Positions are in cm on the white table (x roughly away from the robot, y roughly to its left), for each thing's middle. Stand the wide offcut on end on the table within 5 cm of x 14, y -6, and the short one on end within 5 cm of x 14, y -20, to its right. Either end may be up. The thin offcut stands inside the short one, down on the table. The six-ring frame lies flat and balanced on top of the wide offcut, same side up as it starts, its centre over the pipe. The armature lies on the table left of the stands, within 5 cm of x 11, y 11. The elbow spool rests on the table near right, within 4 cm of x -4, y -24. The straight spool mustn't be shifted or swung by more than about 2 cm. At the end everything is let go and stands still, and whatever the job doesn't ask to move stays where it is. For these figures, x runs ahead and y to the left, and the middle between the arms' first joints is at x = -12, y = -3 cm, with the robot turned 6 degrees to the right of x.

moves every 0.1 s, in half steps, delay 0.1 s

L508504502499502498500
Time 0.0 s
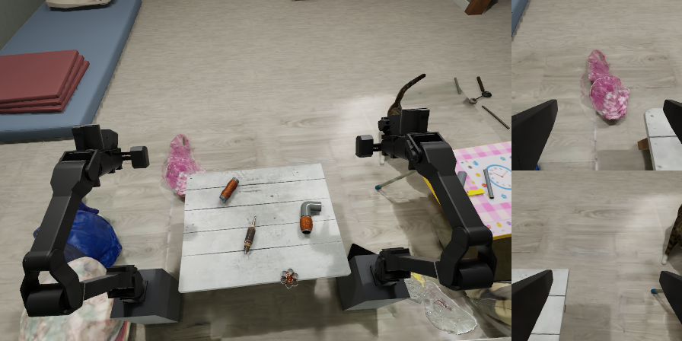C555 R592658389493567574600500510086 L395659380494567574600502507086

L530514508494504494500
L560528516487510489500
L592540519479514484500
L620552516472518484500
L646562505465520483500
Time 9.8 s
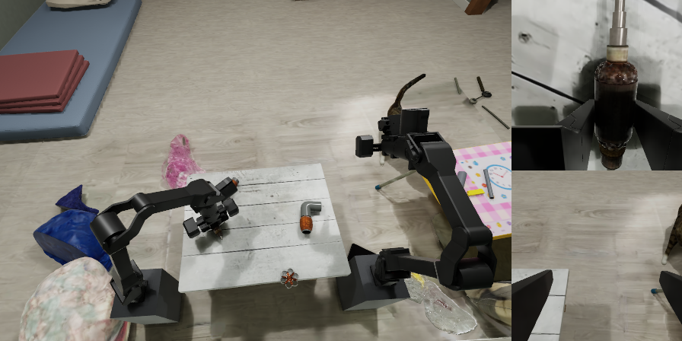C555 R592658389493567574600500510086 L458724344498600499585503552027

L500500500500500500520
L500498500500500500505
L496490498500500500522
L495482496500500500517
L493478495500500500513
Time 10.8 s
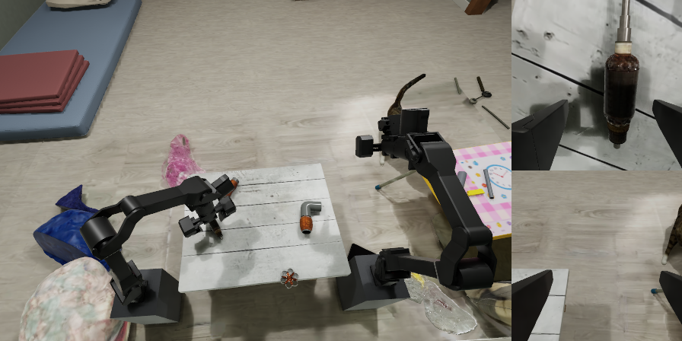C555 R592658389493567574600500510086 L456717342498600499586502552069

L490476490
L490474490
L492484493
L493486492
L491480492
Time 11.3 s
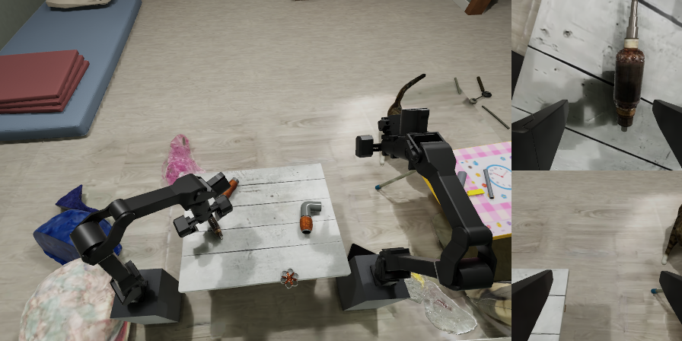C555 R592658389493567574600500510086 L454711340498600499586502552069

L492482493
L491484492
L490480490
L491482492
L491482492
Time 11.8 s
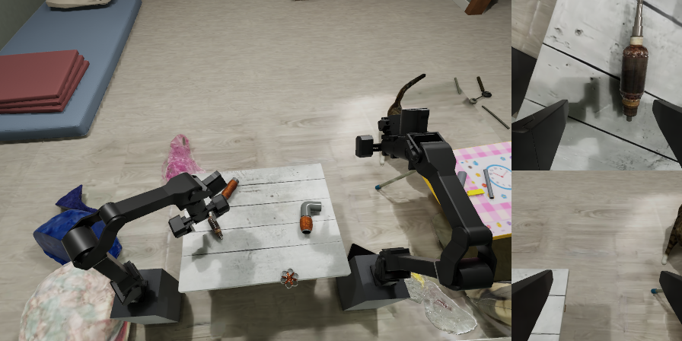C555 R592658389493567574600500510086 L452706338498600499586502552069

L490480490
L490480490
L494490494
hold
hold
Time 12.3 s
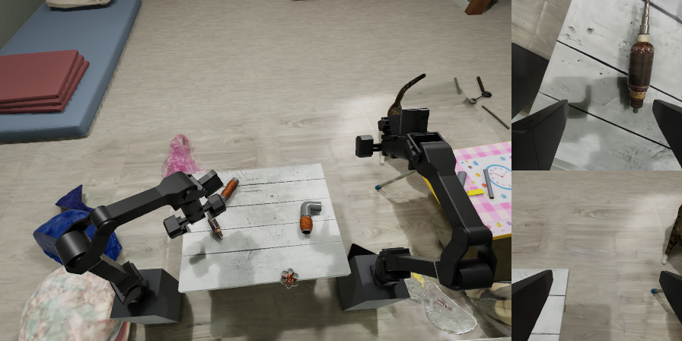C555 R592658389493567574600500510086 L450703336498600499586502552069

hold
R508504507500502500500
R533516520498508497500
R571536539498516492500
R610554550496524489500
R645570550493530488500
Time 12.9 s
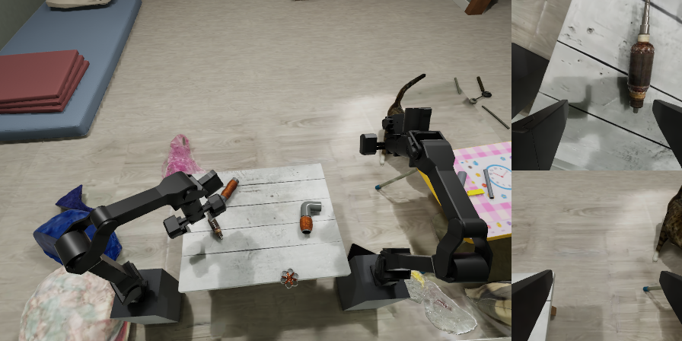C555 R601663394500568573600498502086 L450703336498600499586502552069

R675584539492536486500
R700596518490538487500
R714606489489540488500
R714612459487540489500
R704612430487538489500
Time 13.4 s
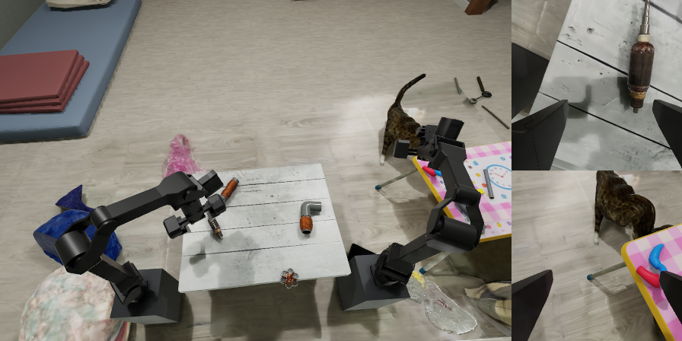C555 R648686398530572562595486471086 L450703336498600499586502552069

R683604410488536491500
R655594401487532494500
R619580406488526495500
R584562421491518496500
R550536450495512499500
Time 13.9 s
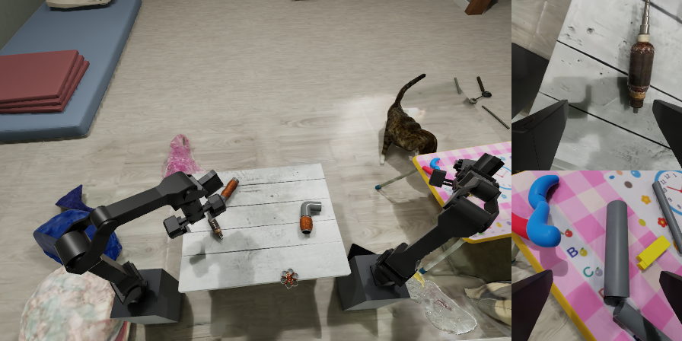C555 R689711375549576543582476448086 L450703336498600499586502552069

R518512480
R502502496
hold
hold
hold
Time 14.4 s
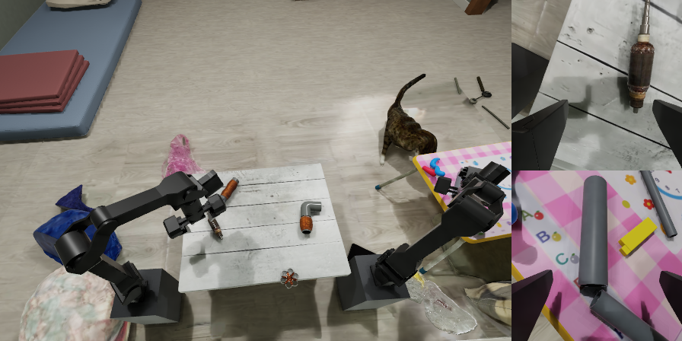C555 R691713372550576541581475447086 L450703336498600499586502552069

hold
R501506506502500499482
R502510511502500499482
R502514511500500500494
R501514509500500500492
R502514508500500500482
R503514505500500500495
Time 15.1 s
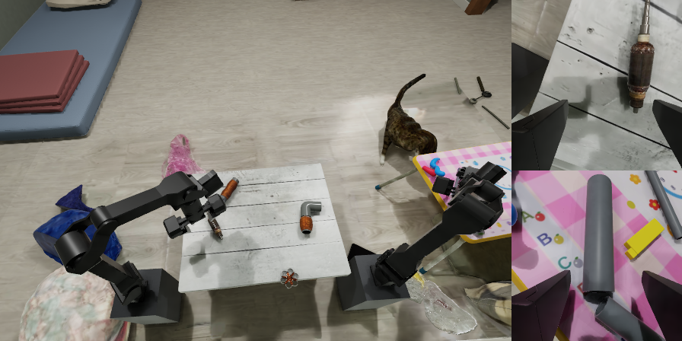C555 R691716374550576542581475447052 L450703336498600499586502552069

R502512503500500500506
R504512502500500500493
R502510503498500501495
R502510503
R504508502
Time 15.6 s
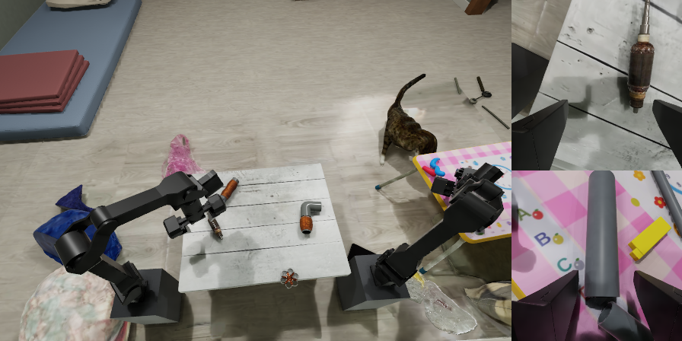C555 R692719375550576541581476447045 L450703336498600499586502552069

R504508502
R503510501
R504508502
R504510502
R503510501
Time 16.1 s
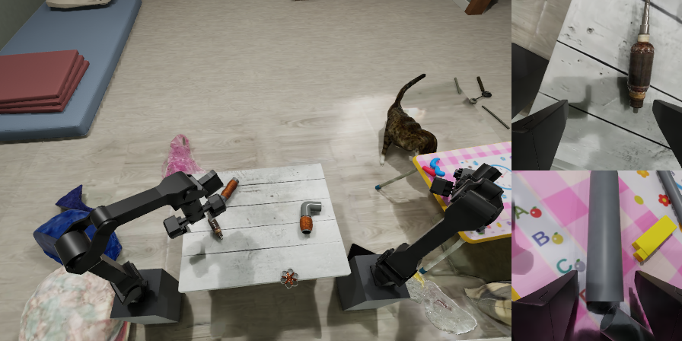C555 R693721376550576541581475447046 L450703336498600499586502552069

R504508502
R503510501
R503508501
R500504500500500500460
R500502500500502500460
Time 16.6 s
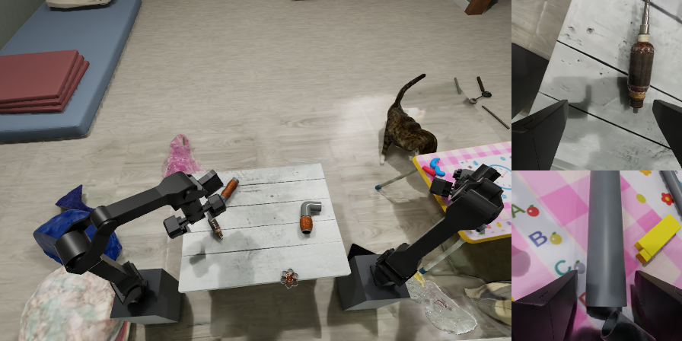C555 R693722376550576541581475447039 L450703336498600499586502552069

R500502500500500500468
R502502499500500500475
R498502501500500500475
R498500501500500500475
hold
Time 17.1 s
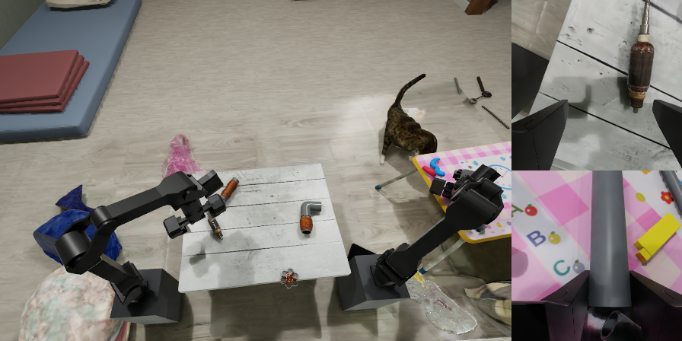C555 R693722376551576541581475446026 L450703336498600499586502552069

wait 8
R500492500
R500482500
R502474499
R501472502
R501470502
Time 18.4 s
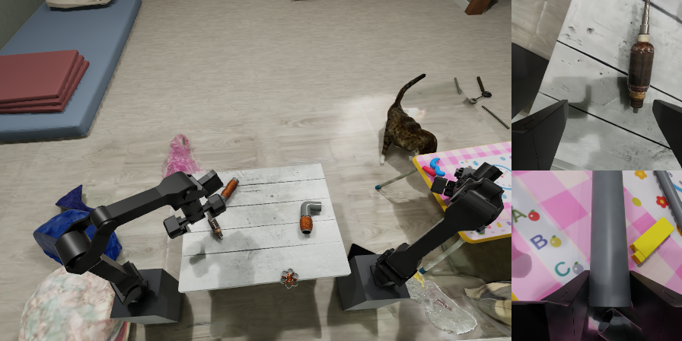C555 R693719376550576541581476446026 L450703336498600499586502552069

R500470500
R500468500
R503468501
R502480499
R500480500
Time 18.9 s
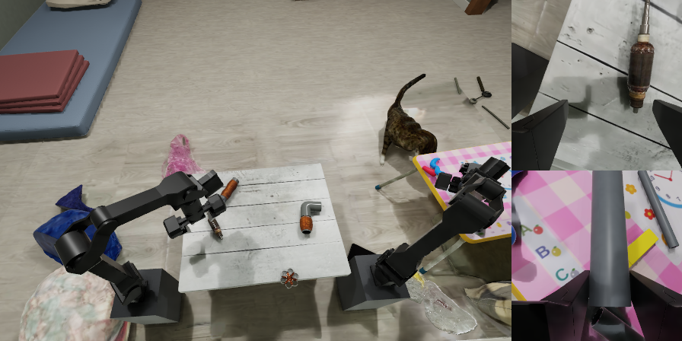C555 R693712376550576541581475446026 L450703336498600499586502552069

R500474500
R503478501
R501480502
R500474500
R500474500
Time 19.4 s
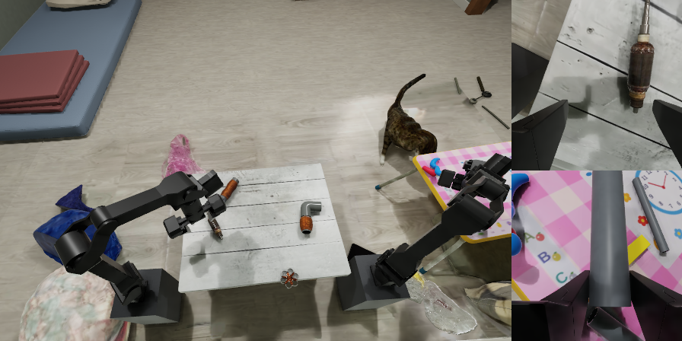C555 R693708376550576541581476446026 L450703336498600499586502552069

R500488500
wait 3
R499498503499498498490
R491498512498494497490
R478498526494486494490
R467498538491476492490
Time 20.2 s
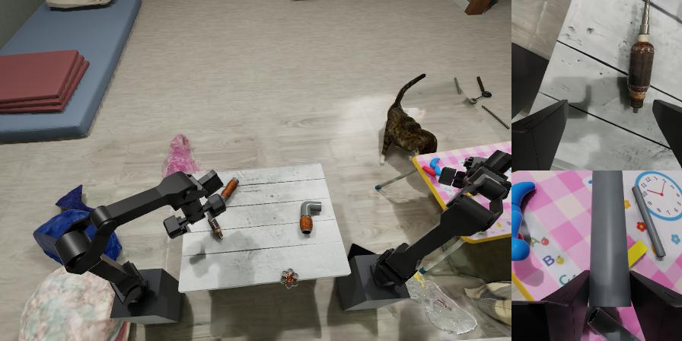C555 R692705378550576542582474449026 L450703336498600499586502552069

R455496549489468488490
R442496559487462485490
R429494569484456484490
R416494574482450481490
R405492576481446476490
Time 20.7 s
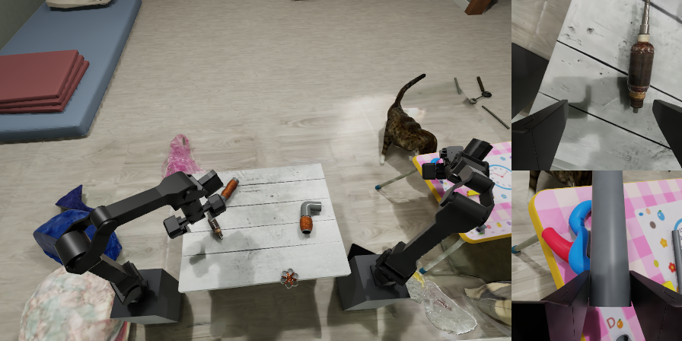C555 R678704392544575549590460480026 L450703336498600499586502552069

R390494578482440473490
R378494577482436469490
R367492573483432466490
R354490566483428463490
R342490559485426462490
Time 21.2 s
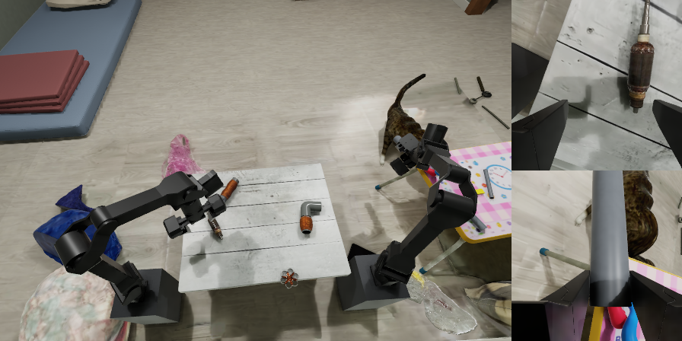C555 R648702411532574559572440535026 L450703336498600499586502552069

R334492548486424460490
R328490538489422458490
R322490524490420455490
R317492511493420453490
R315490496496418454490
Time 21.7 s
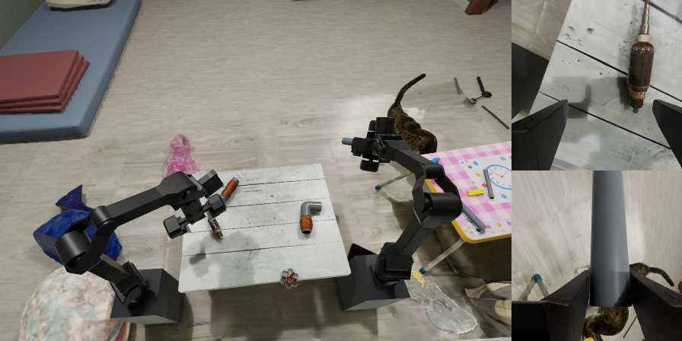C555 R605700420513572568508431572026 L450703336498600499586502552069

R315490480501418453490
R318490469503420454490
R324492456506422455490
R331488443509422456490
R340488431513424458490
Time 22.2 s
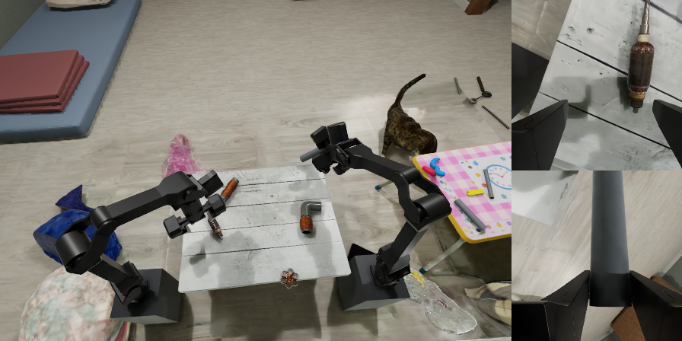C555 R559698413489570570436441549026 L450703336498600499586502552069

R350490421515426459490
R362492414516430460490
R372490410518432464490
R387492408520436467490
R398492409520440470490
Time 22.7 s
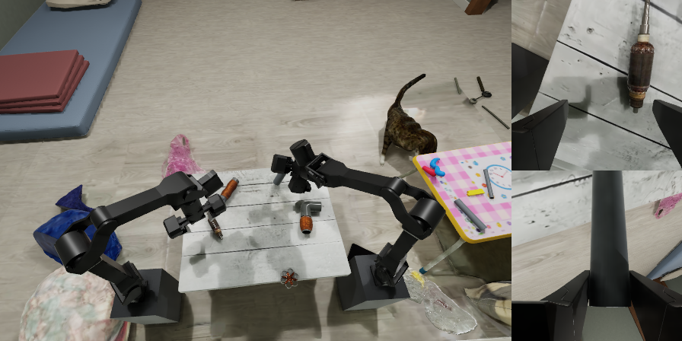C555 R524695392468568566407466489026 L450703336498600499586502552069

R410492409519446473490
R424492412518452476490
R437494419518456480490
R447494429518462483490
R459496441514468485490
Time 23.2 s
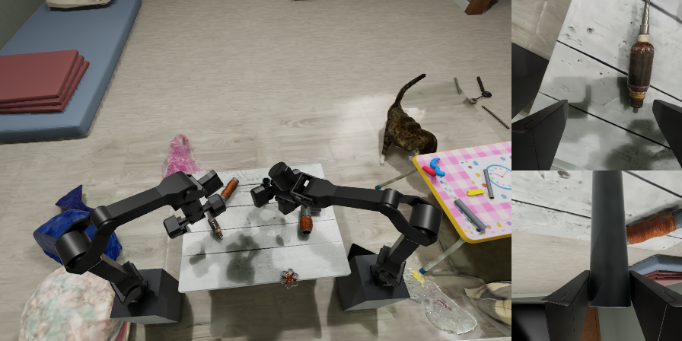C555 R504694370453566558417490445026 L450703336498600499586502552069

R467496452512474489490
R478496466509482492490
R488498479504490495490
R496500493
hold
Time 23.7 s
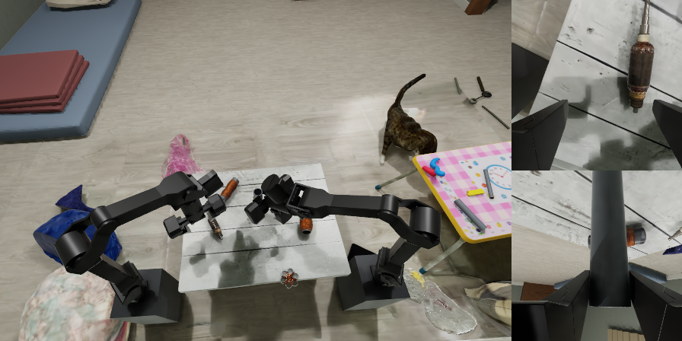C555 R498693361448566555428500431026 L450703336498600499586502552069

hold
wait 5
R501504497501500502490
R502508499
R503512498501500502490
R503508498
